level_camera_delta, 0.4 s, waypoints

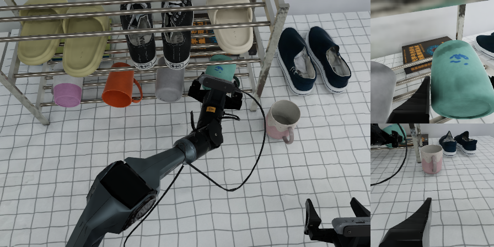R 326 715 169, -3 39 92, 100 1 3, 100. L 88 722 516, 20 27 94, 96 13 -25, 86. Camera 837, -1 88 47, 100 1 0

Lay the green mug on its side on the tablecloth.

L500500502500500501451
